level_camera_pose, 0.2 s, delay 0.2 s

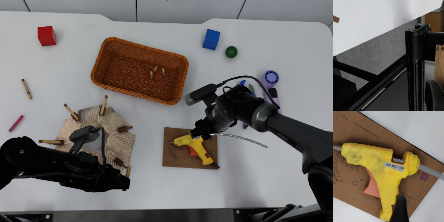R 185 755 266, 0 100 10, 88 -5 47, 55. L -48 621 90, 77 63 -8, 63 -78 -7, 6. Camera 862, 7 92 38, 100 -7 0
R546689317500600510588495547055 L488655273577563492563422493006

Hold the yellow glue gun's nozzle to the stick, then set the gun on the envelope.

R542687312501600502586498551054 L488655273577563492563422493000
